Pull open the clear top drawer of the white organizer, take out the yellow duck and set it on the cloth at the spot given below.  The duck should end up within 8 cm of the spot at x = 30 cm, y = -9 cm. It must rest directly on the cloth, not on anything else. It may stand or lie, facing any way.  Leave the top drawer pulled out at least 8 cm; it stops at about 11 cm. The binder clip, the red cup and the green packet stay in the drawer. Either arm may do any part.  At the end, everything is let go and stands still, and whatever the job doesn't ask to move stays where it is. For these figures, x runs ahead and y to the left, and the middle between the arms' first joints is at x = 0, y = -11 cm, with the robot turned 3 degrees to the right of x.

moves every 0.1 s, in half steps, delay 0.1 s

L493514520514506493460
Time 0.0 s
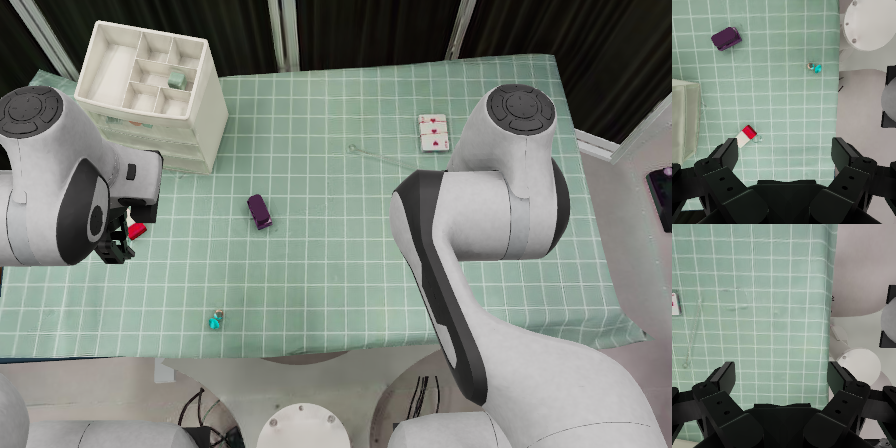C569 R547719330499600503501503400085e552636209 L425717326501600502499502400085e425636206

L485530539527514488460
L481544545535516482460
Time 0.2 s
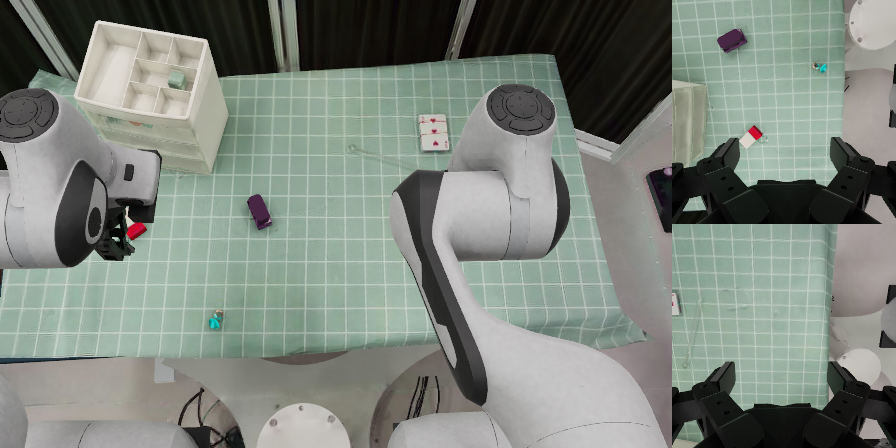C569 R547719330499600503501503400085e552636209 L424718329503600508496508400078e425636205

L483544541533516482460
L485536545533516482462
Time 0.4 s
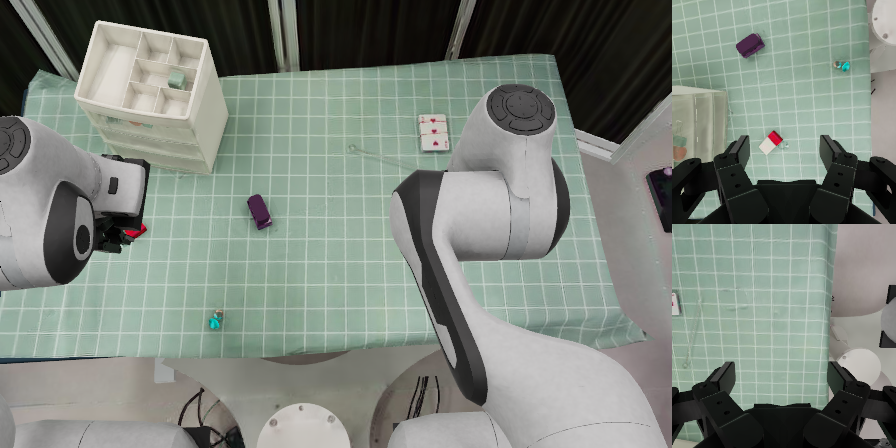C569 R547719330499600503501503400085e552636209 L422723334510597520491521403060e422637204

L483538543531516484471
L485538545533516484480
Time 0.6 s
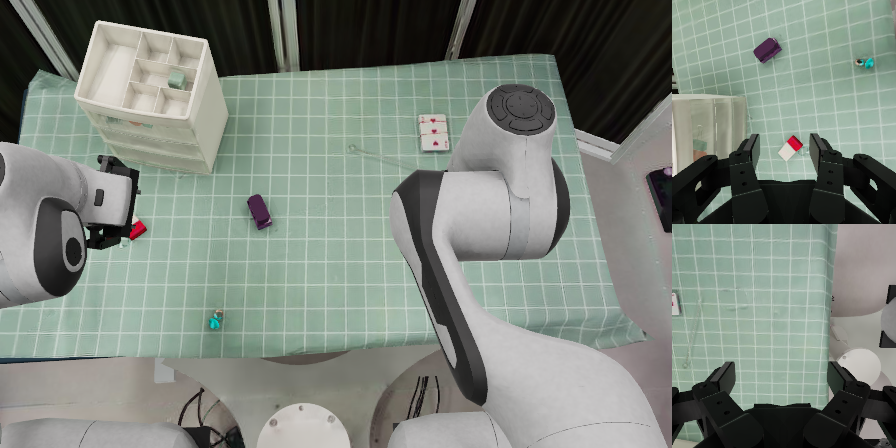C569 R547719330499600503501503400085e552636209 L420726338517594531487533406042e418637205

L487538547533516482489
L487538547533516482500
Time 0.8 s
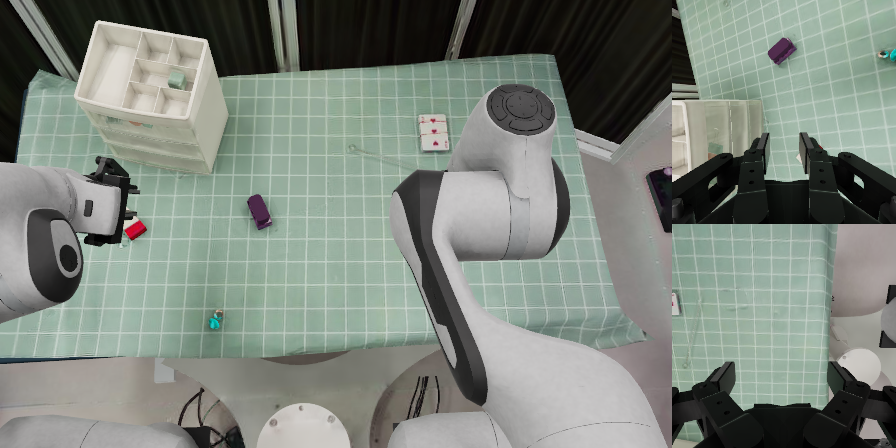C569 R547719330499600503501503400085e552636209 L419730343524588540484545412027e413636208

L485538547531516482500
L485536549533514482500
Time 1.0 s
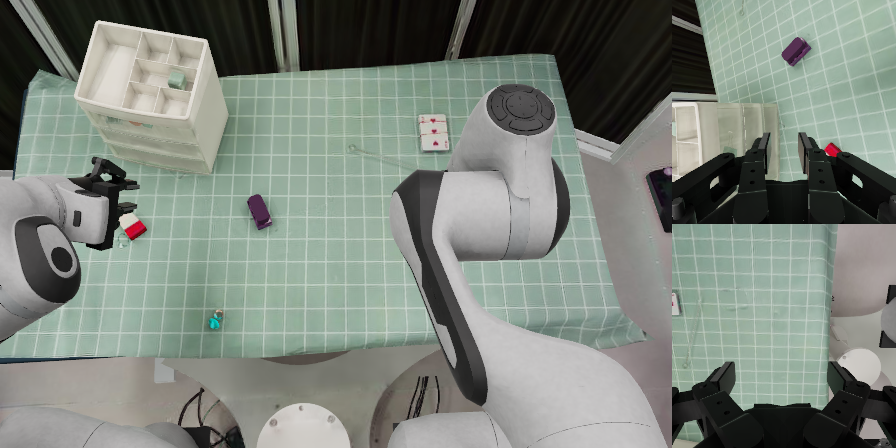C569 R547719330499600503501503400085e552636209 L417734347532581549482555419026e403636213

L483538547533516482500
L483538549535516482500
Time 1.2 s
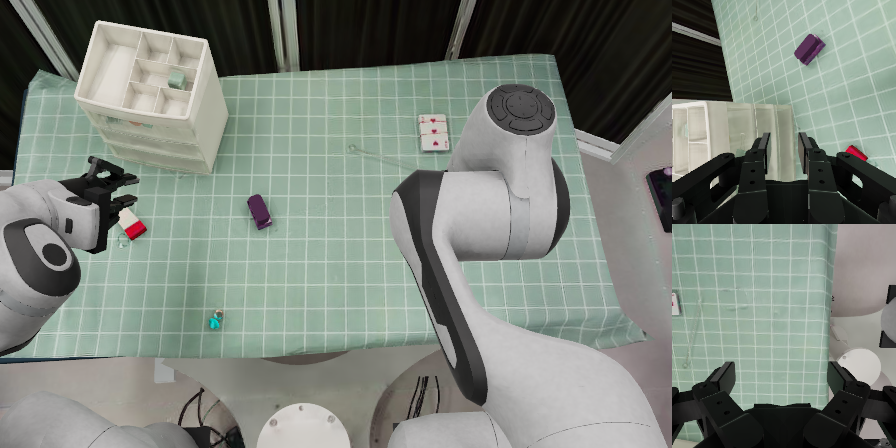C569 R547719330499600503501503400085e552636209 L415738352539574556481565427026e391639218

L483538549535516482500
L479540551535516482500
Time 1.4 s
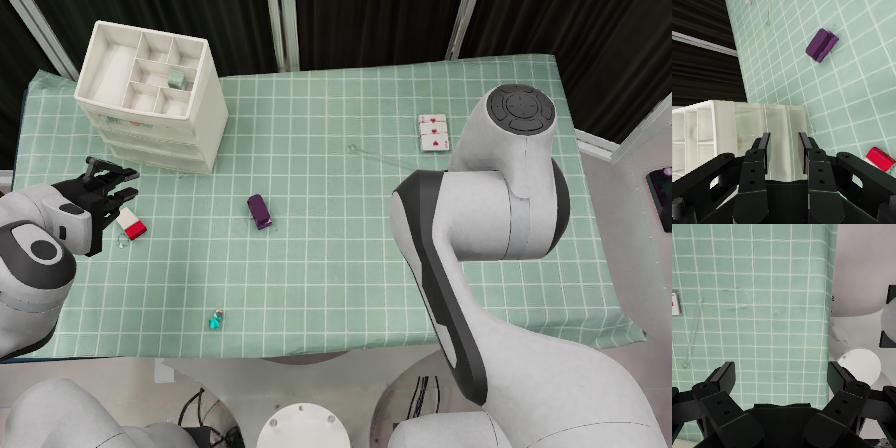C569 R547719330499600503501503400085e552636209 L414741357546564561481575436026e375648222

L479542549533516482500
L475538548533516484500
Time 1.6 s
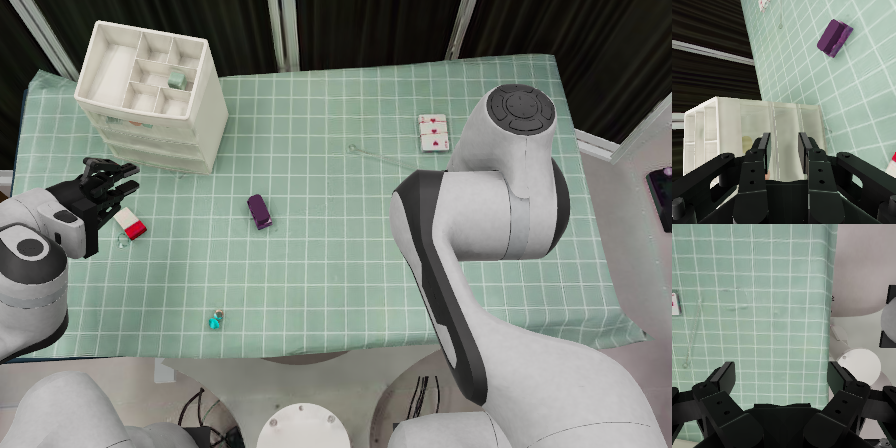C569 R547719330499600503501503400085e552636209 L412745361554553566483583447026e361662225

L475538546533516484500
L479538545531516484500
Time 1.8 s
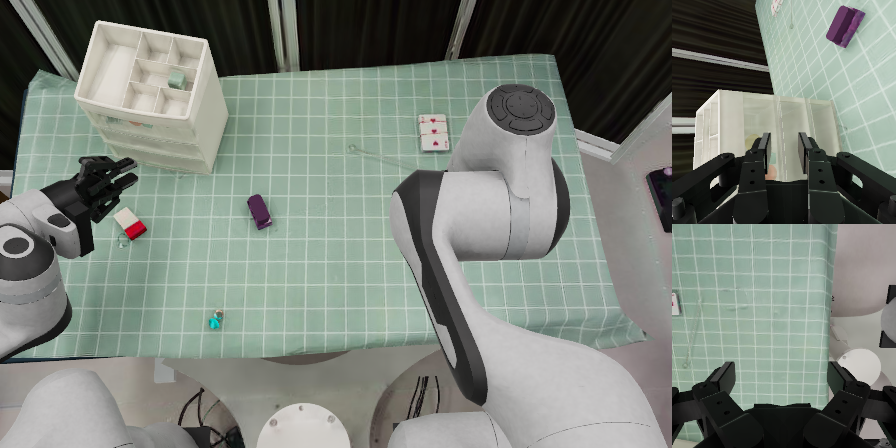C569 R547719330499600503501503400085e552636209 L410749366560541568485590459026e352677226

L481534541529514486500
L486522527519510491500
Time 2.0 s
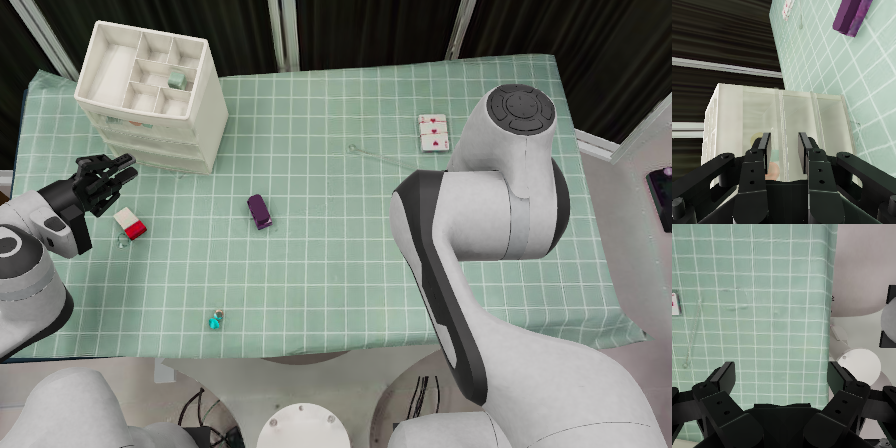C569 R547719330499600503501503400085e552636209 L408753370566530569489595470026e347691226

L490516523516508493500
L493512520516508493500
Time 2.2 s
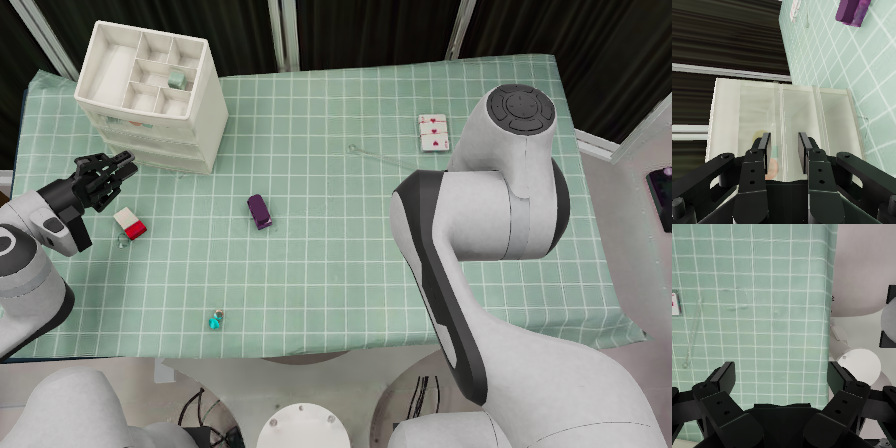C569 R547719330499600503501503400085e552636209 L407755373569523568491597477026e346700227

L492516524517508491500e496590502
L493518520514506493500e500584500
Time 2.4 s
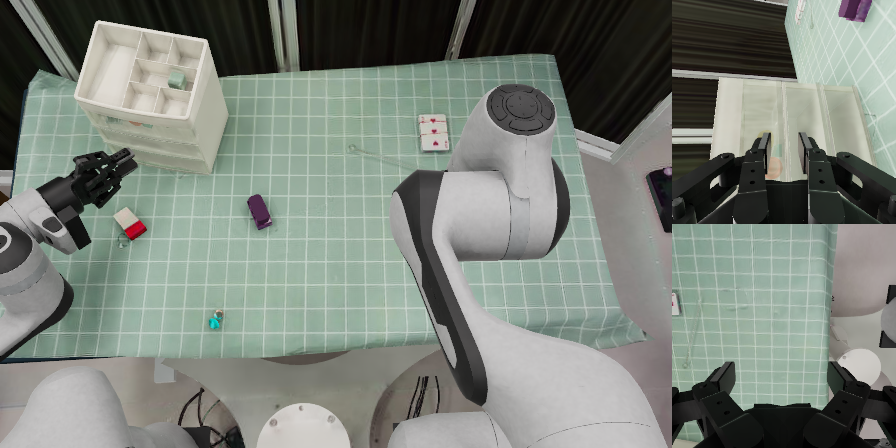C569 R547719330499600503501503400085e552636209 L406756375572517568493598483026e345706228

L495506510506504496500
L498502506508504497500
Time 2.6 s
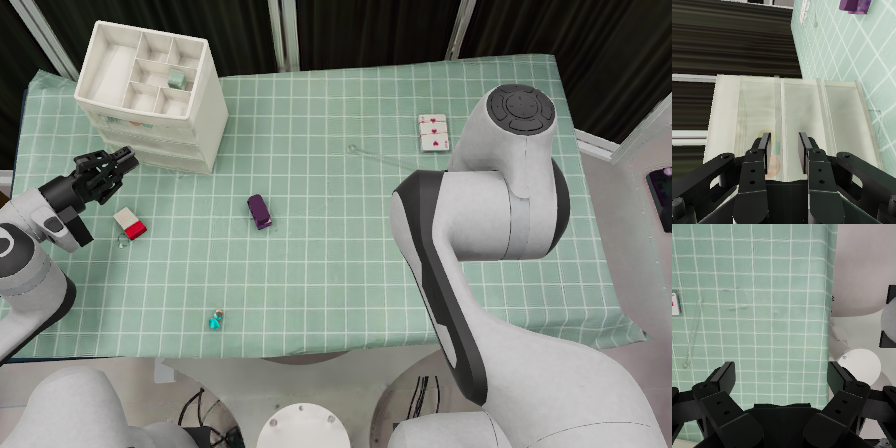C569 R547719330499600503501503400085e552636209 L406758377573512567495599488026e345714228

L499502508510506497500
L499506514514506493500
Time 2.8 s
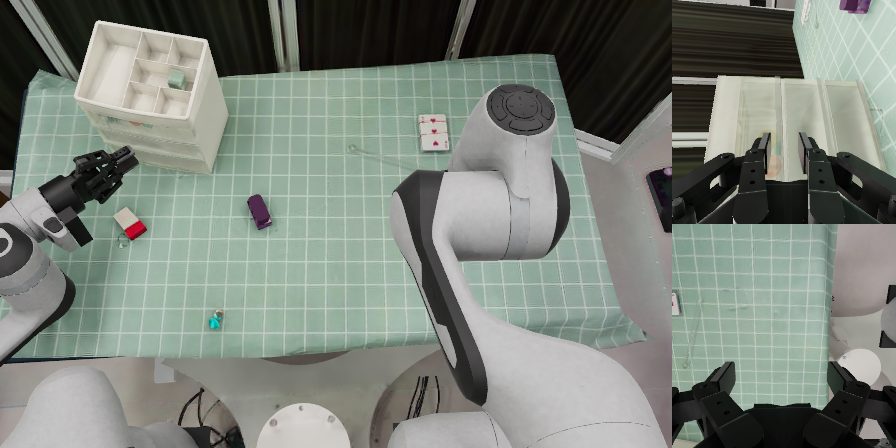C569 R547719330499600503501503400085e552636209 L406757377575510566496599490026e345716228

L499510516514506493500e507562508
L499506514512508495500e507554508
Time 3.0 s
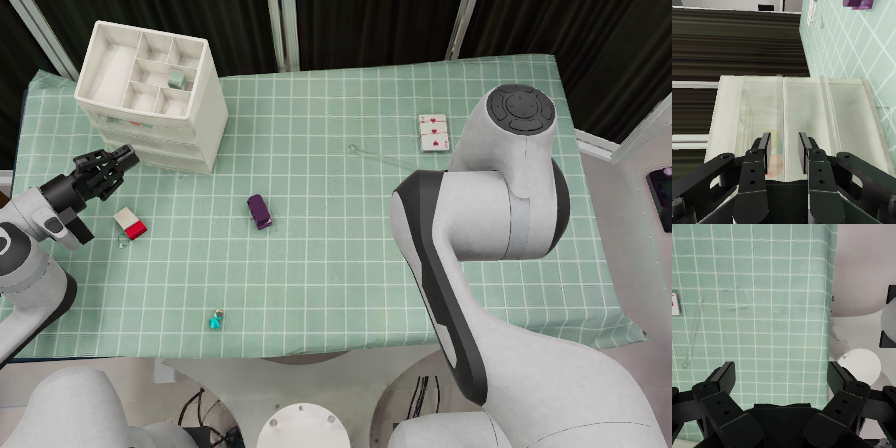C569 R547719330499600503501503400085e552636209 L406758379576504565498600496026e346721228

L497504508506504496500
L498504502
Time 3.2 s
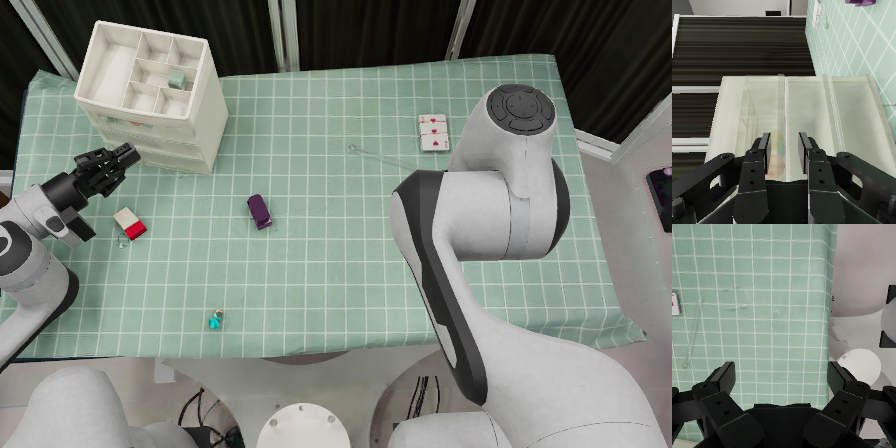C569 R547719330499600503501503400085e552636209 L406758380578500563500600500026e347726229

hold
hold
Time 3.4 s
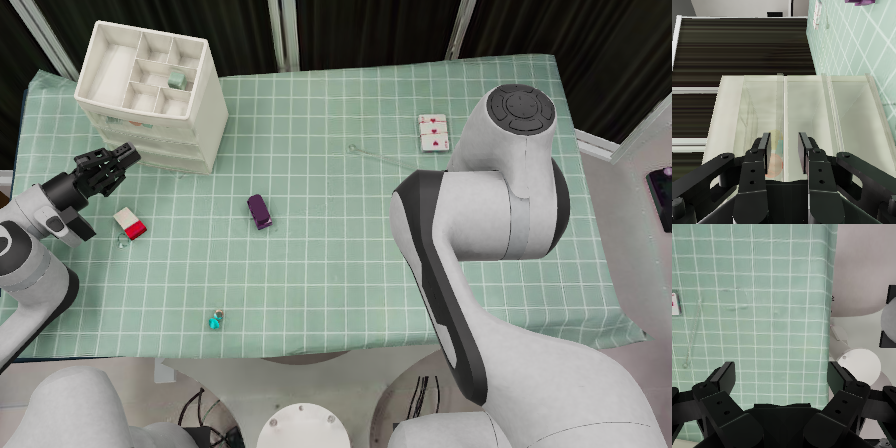C569 R547719330499600503501503400085e552636209 L406759380578500563500600500026e347727229

hold
hold
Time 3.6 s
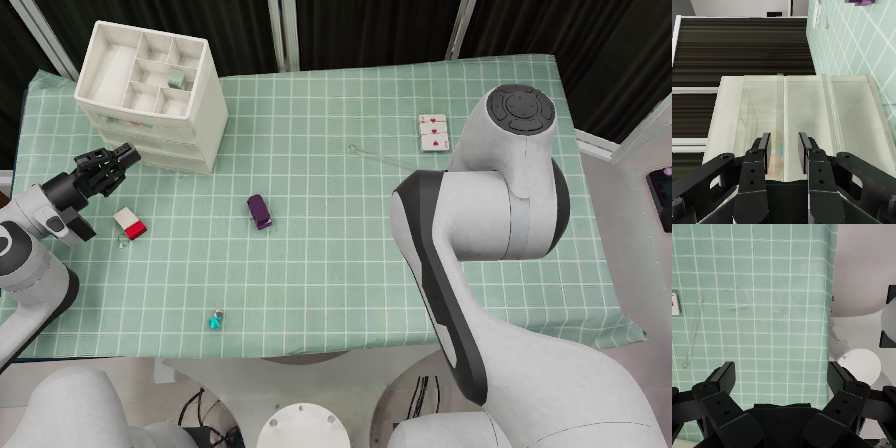C569 R547719330499600503501503400085e552636209 L406759380578500563500600500026e347727229

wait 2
L503498510
L507496516
L509496521
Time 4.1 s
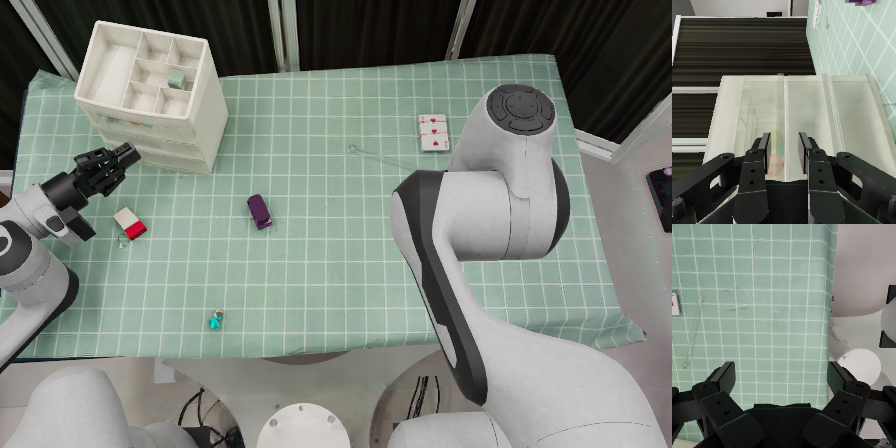C569 R547719330499600503501503400085e552636209 L406758381578500563500600500026e347727230

L507498518
L503500514
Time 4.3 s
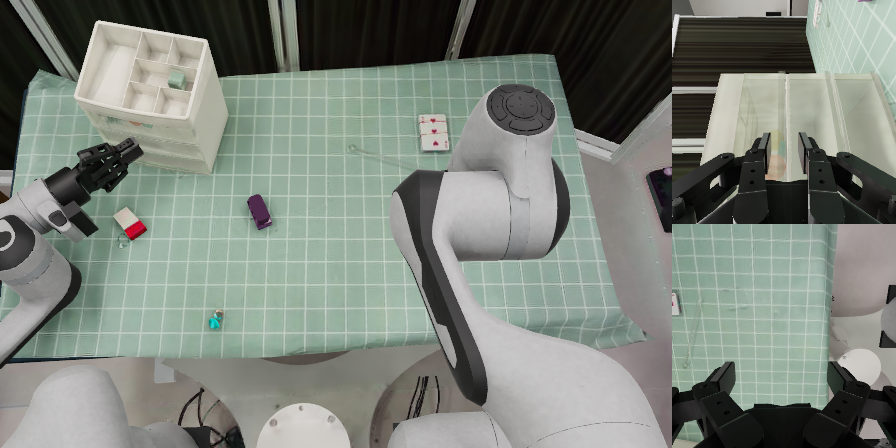C569 R547719330499600503501503400085e552636209 L407758383578500563500600500026e346727232

L503498514
L505498516
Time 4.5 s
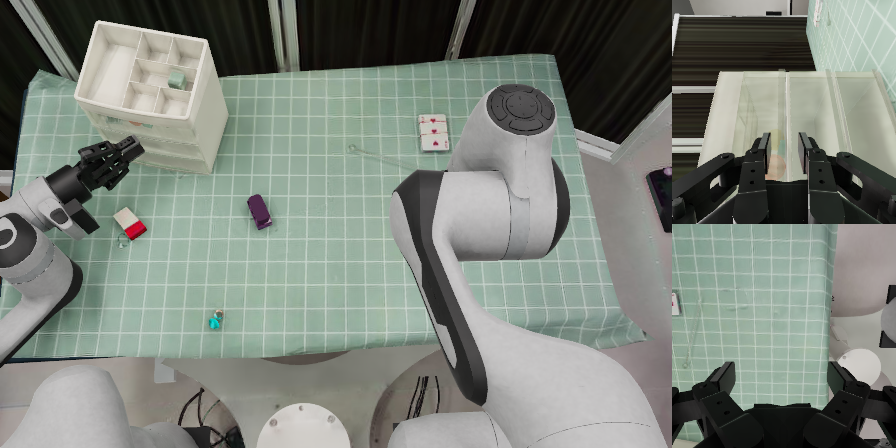C569 R547719330499600503501503400085e552636209 L408758384578500563500600500026e346727233

L503498514
L501500508
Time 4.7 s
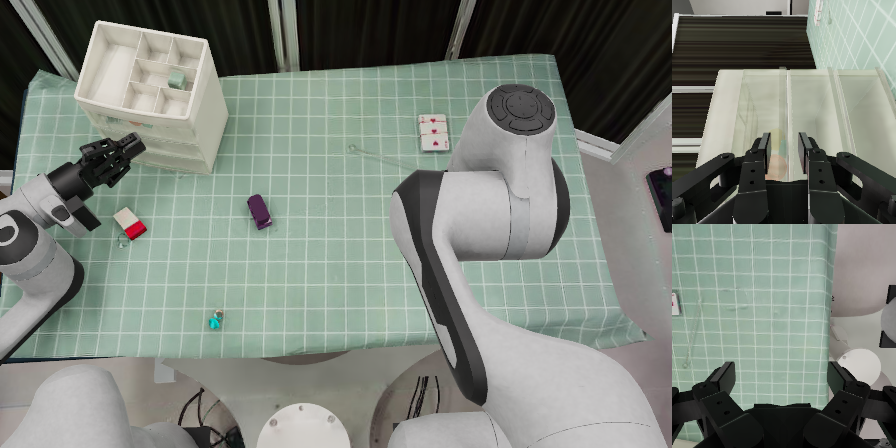C569 R547719330499600503501503400085e552636209 L408758385578500563500600500026e346728234

hold
hold
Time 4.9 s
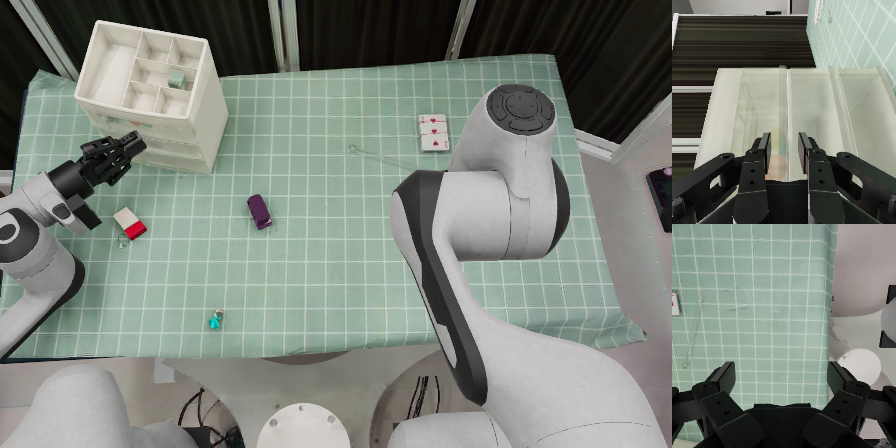C569 R547719330499600503501503400085e552636209 L408758385578500563500600500026e346728235

hold
L500500502500502500474
L500500502500502500474
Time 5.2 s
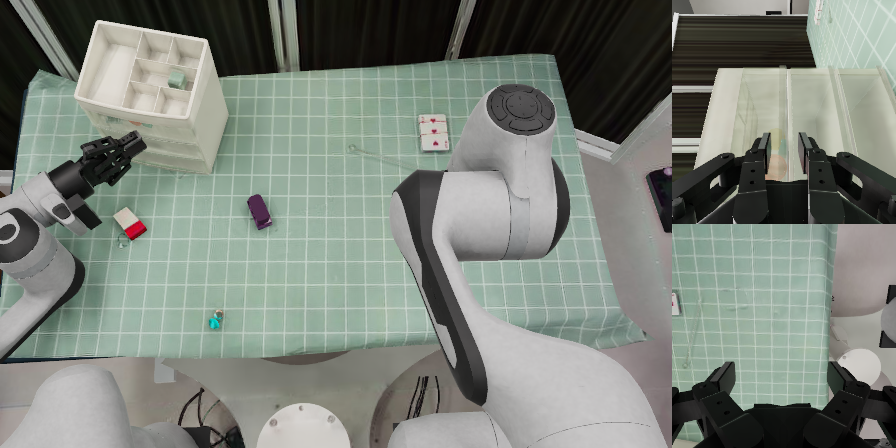C569 R547719330499600503501503400085e552636209 L408758385578500563500600500025e346728235

L500500502500500500476
L500502500500500500485
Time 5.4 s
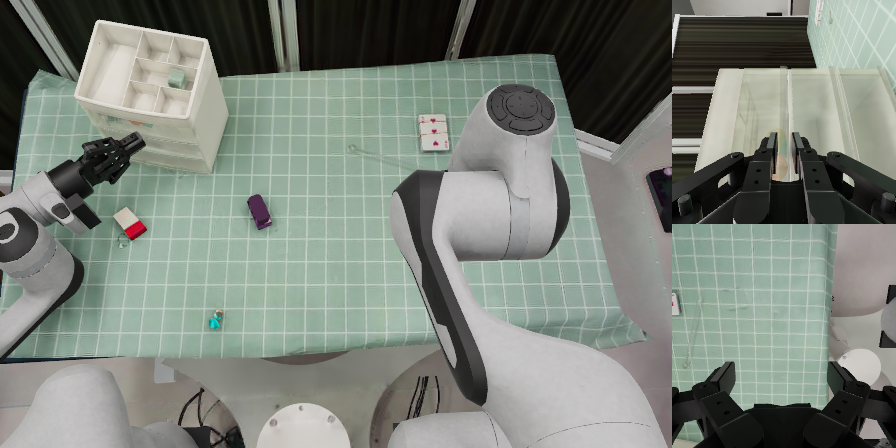C569 R547719330499600503501503400085e552636209 L408758386578500562500600500013e346728235

L500500500500500500490
L500500498500500500490
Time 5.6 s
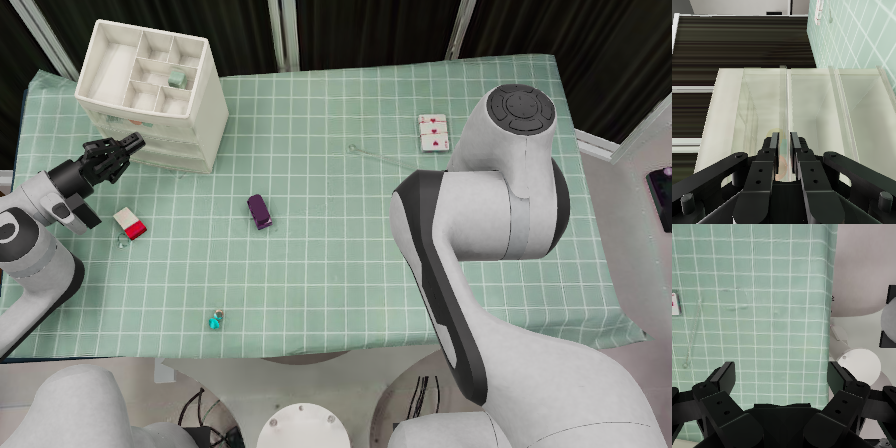C569 R547719330499600503501503400085e552636209 L408758386578500563500600500010e346728235

L500500498500500500490
L499502492
L499502484
L496502470
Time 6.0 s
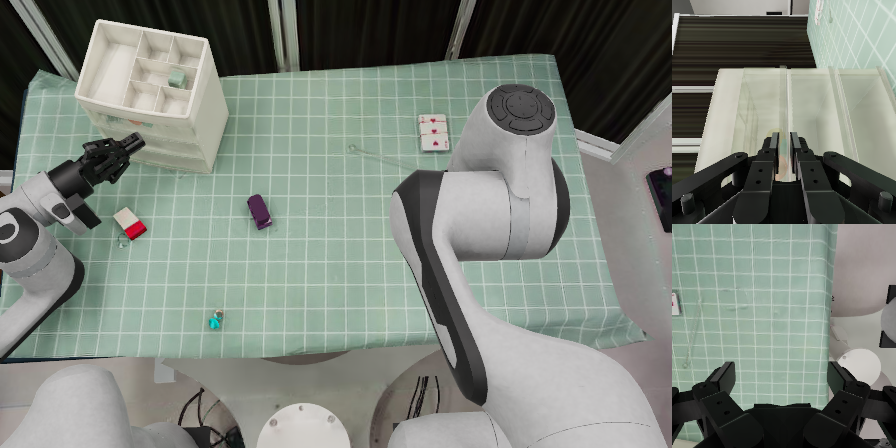C569 R547719330499600503501503400085e552636209 L408758385578500563500600500010e346728234

L495502460
L491502447
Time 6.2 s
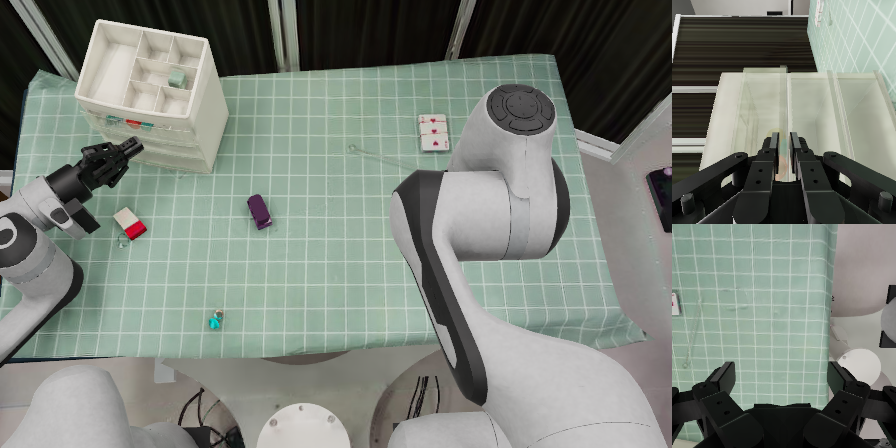C569 R547719330499600503501503400085e552636209 L408758382578500563500600500010e346727232

L492502443
L490502441
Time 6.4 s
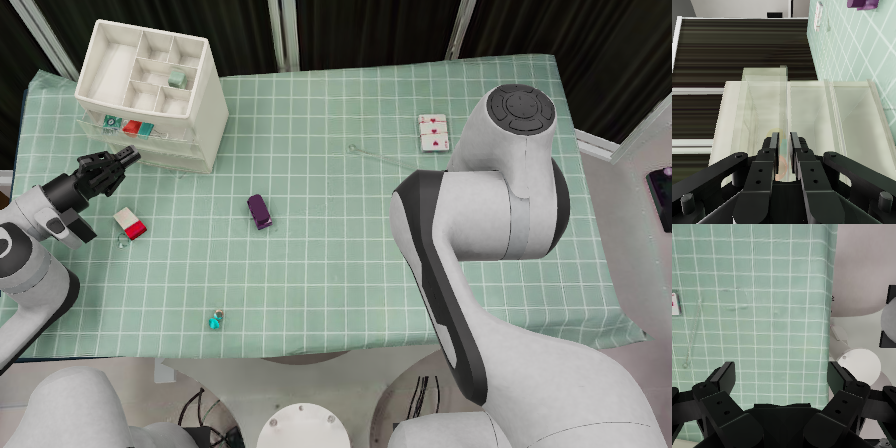C569 R547719330499600503501503400085e552636209 L407758377578500563500600500010e347726227

L492500441
L491500447
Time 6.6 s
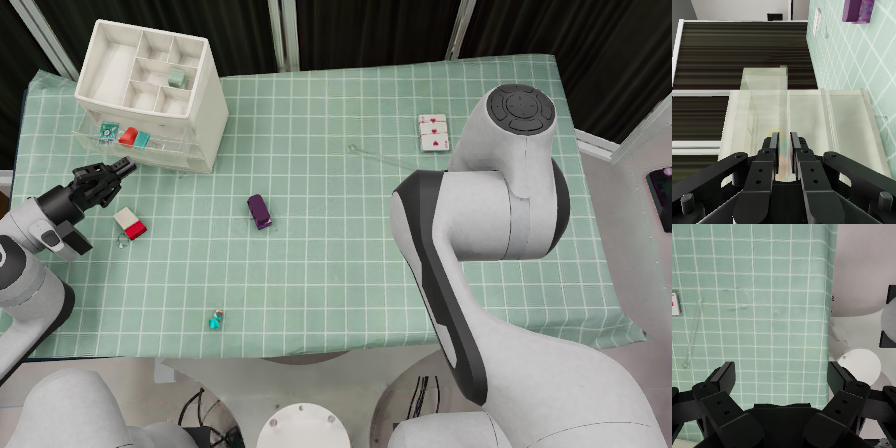C569 R547719330499600503501503400085e552636209 L405758372578500563500600500010e348725221

L493500455
L494500466e514502463
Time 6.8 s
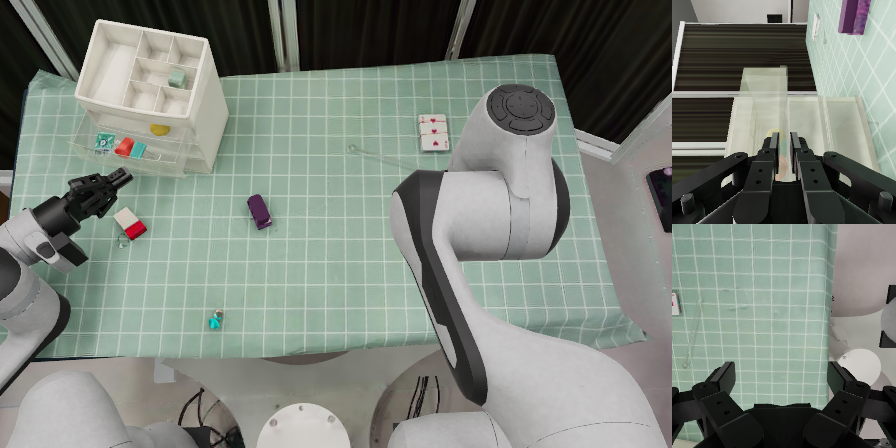C569 R547719330499600503501503400085e552636209 L404758367578500563500600500010e349723216

L499500482e510508477
L499500484
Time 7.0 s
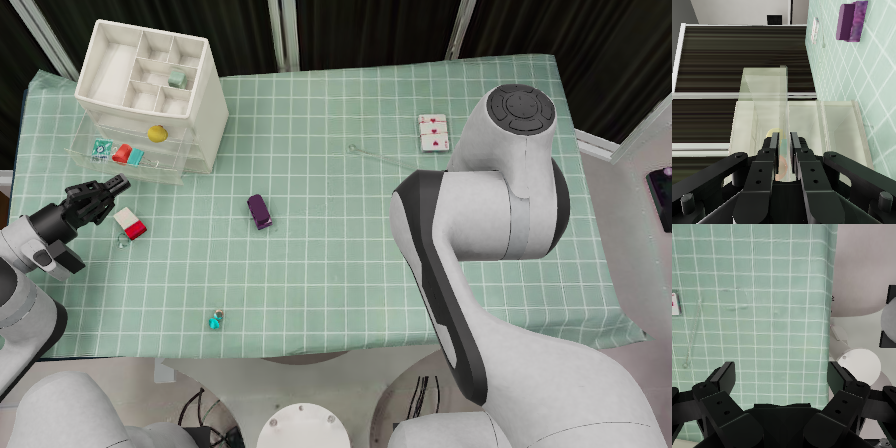C569 R547719330499600503501503400085e552636209 L404758364578500563500600500010e351723213

L499500484
L497500480
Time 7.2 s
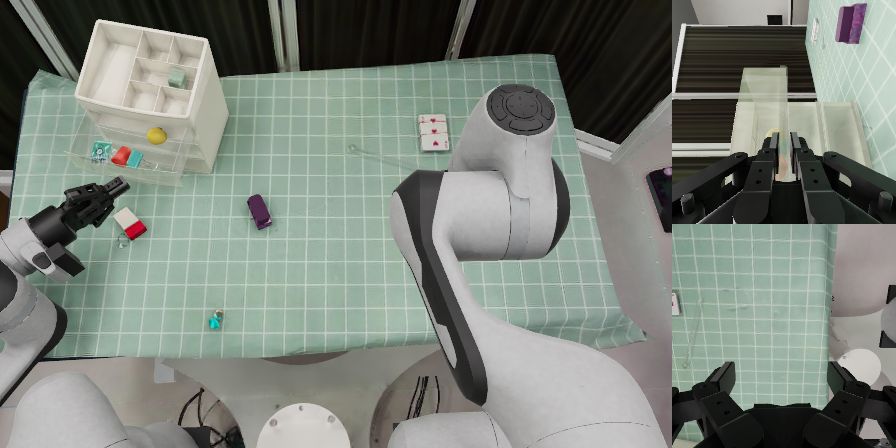C569 R547719330499600503501503400085e552636209 L404758363578500563500600500010e351724211

L497500480
L497500482
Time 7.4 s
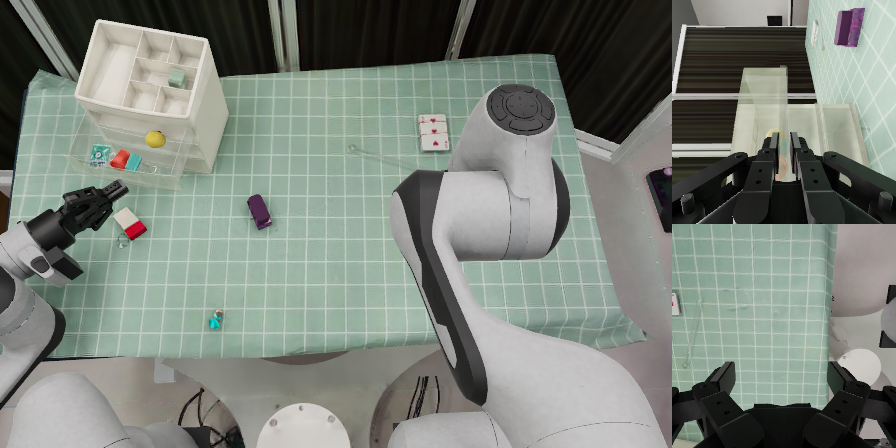C569 R547719330499600503501503400085e552636209 L403758361578500563500600500010e352723210

L499500484
L499500484
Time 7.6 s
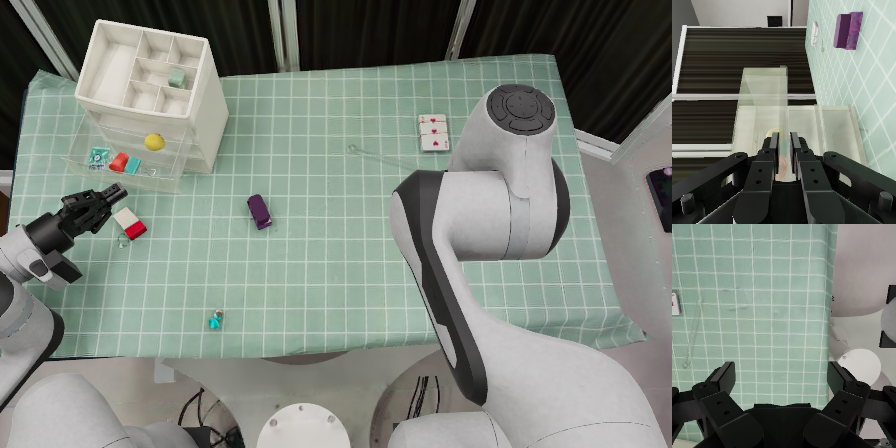C569 R547719330499600503501503400085e552636209 L403758359578500563500600500010e353723208

L499500488
L500500494e505506492
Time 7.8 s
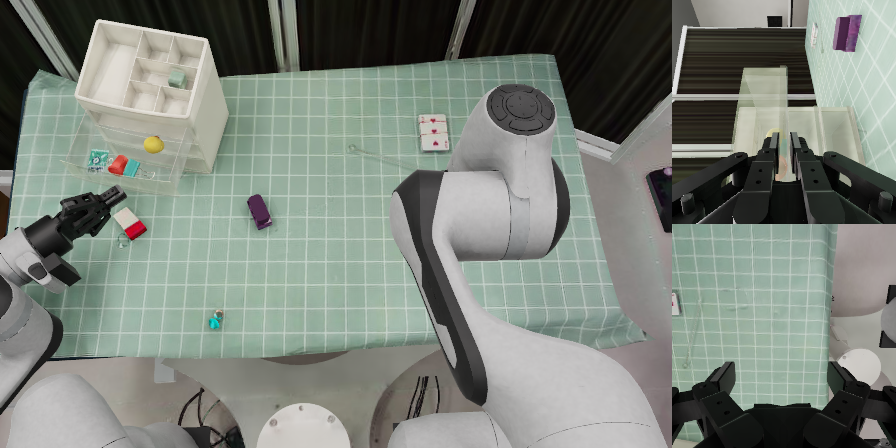C569 R547719330499600503501503400085e552636209 L403758358578500563500600500010e353722207

Le504508496
hold
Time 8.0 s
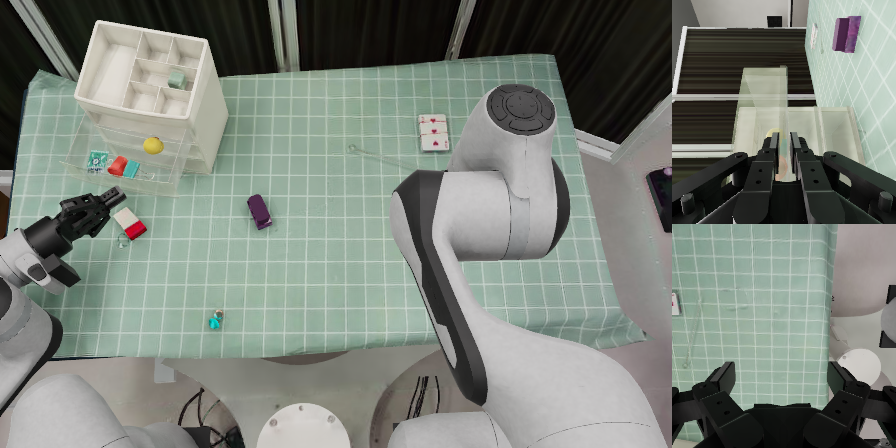C569 R547719330499600503501503400085e552636209 L403758358578500563500600500010e353722206

hold
hold
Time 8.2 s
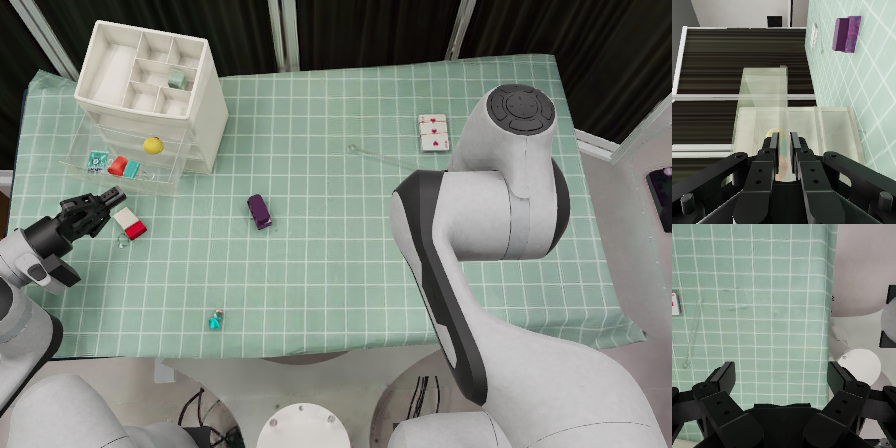C569 R547719330499600503501503400085e552636209 L403758358578500563500600500010e354723206

hold
L500500498500500500536
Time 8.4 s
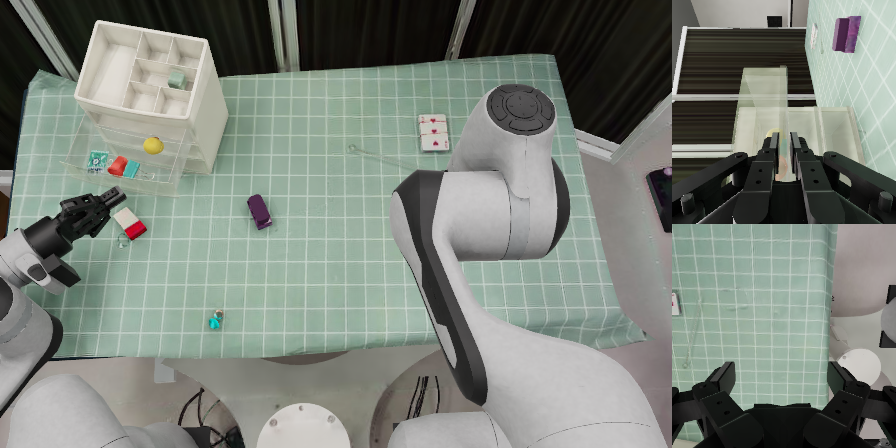C569 R547719330499600503501503400085e552636209 L403758358578500563500600500010e354723206

L500500498500500500536
L495492488497504512536
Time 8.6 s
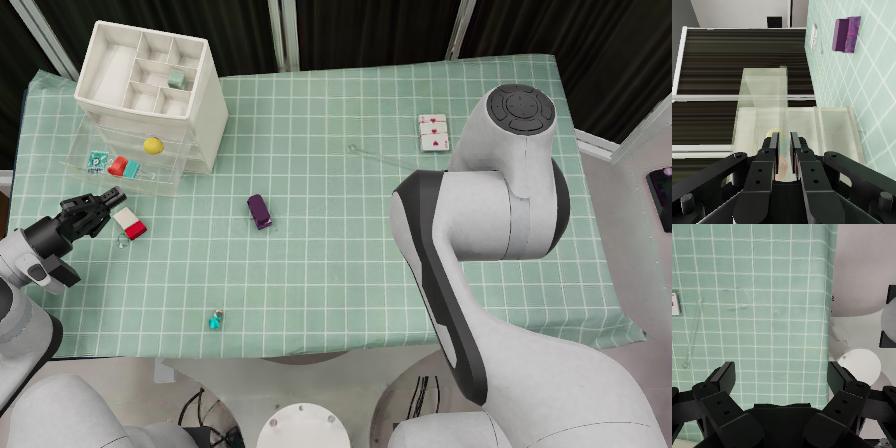C569 R547719330499600503501503400085e552636209 L403758358578500563500600500015e354723206

L487484477494510526527
L488460475492514536518
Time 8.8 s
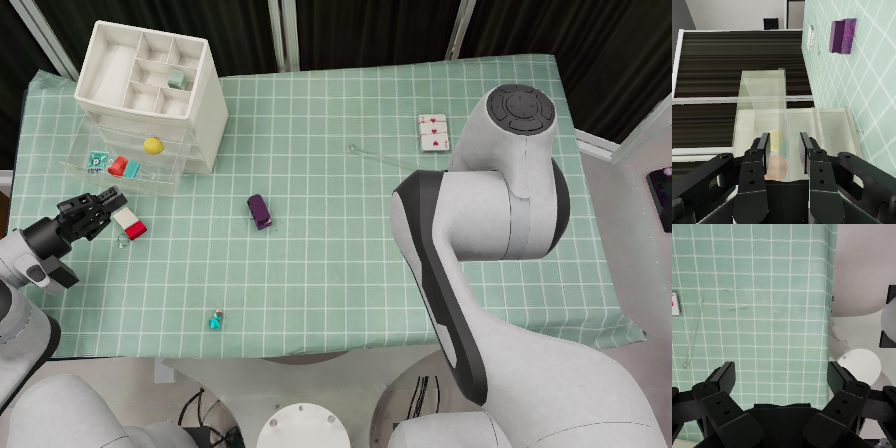C569 R547719330499600503501503400085e552636209 L402757356579504561495600499032e353719206

L491446481492514536510
L501436492492512534500
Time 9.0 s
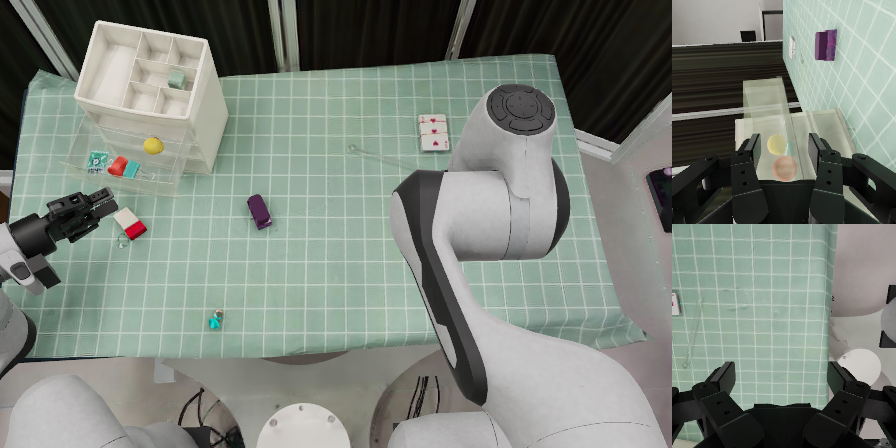C569 R547719330499600503501503400085e552636209 L401753354581517557481598497045e353708205

L504434496492512534500e508416507
L506428502492512534500e509418513
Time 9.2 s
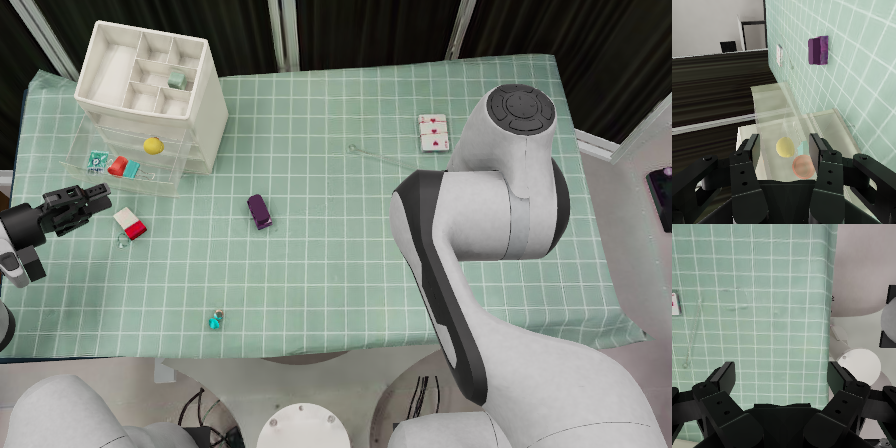C569 R547719330499600503501503400085e552636209 L401746353580529552469595496046e353698206

L508430507492512534500
L511436513492514534500
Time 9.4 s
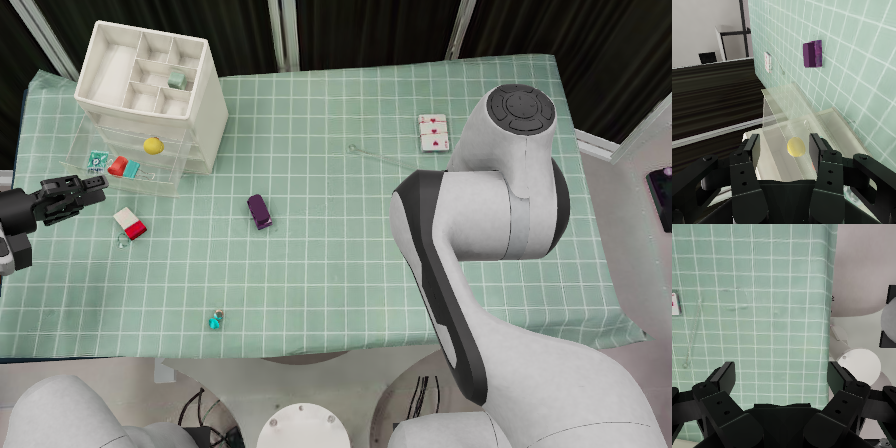C569 R547719330499600503501503400085e552636209 L402739353578540548457590495046e354690207

L513440519492514536500
L514448527494514536500
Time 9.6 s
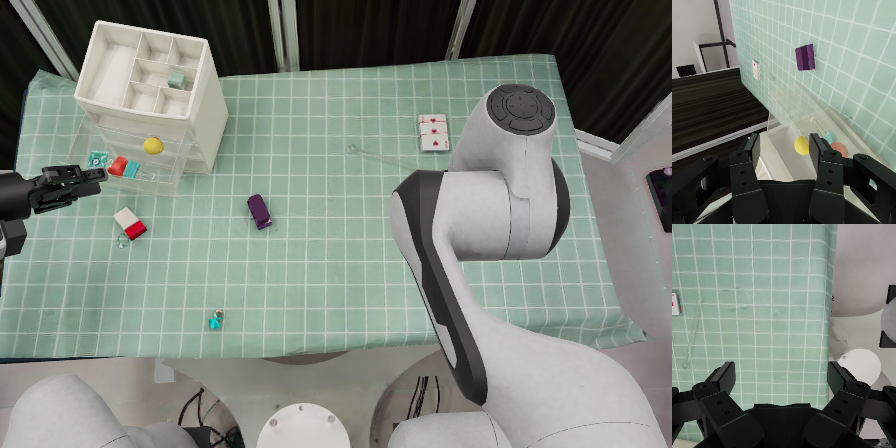C569 R547719330499600503501503400085e552636209 L403733354575551542446584495046e356681210

L514456527494512534500
L516470529492512534500
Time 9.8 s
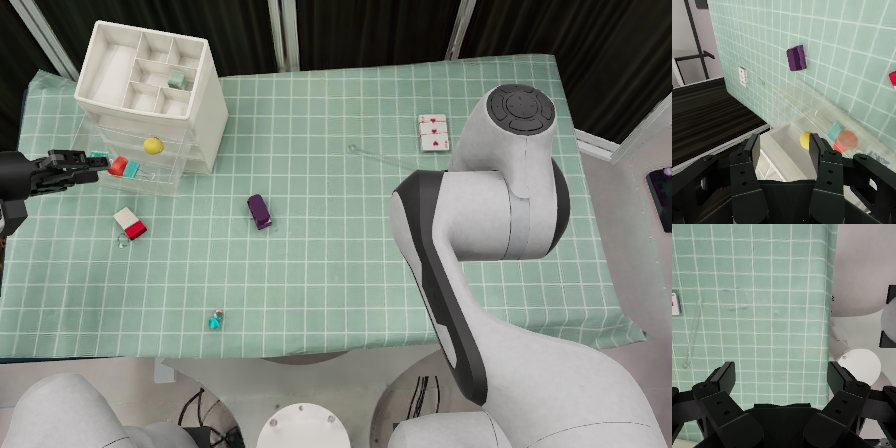C569 R547719330499600503501503400085e552636209 L405728356569561537435576496046e358673215

L516480531492514534500
L518498537494514536500
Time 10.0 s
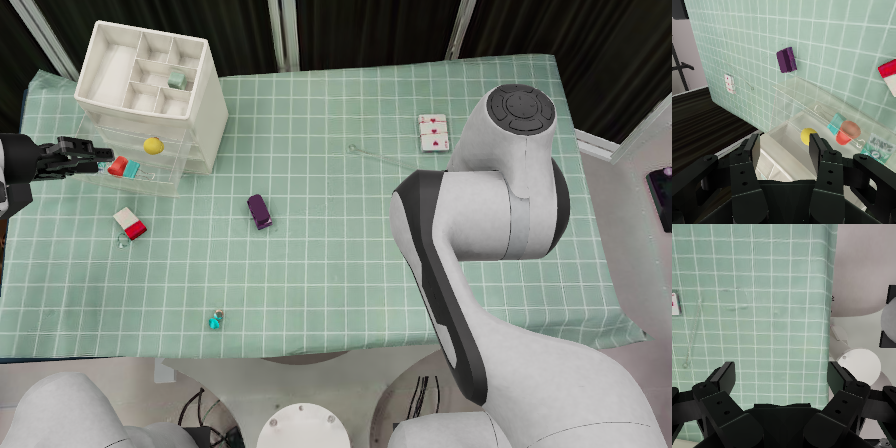C569 R547719330499600503501503400085e552636209 L407725359563571532426567497046e360665221

L520508539494514534500
L520526539494514534500
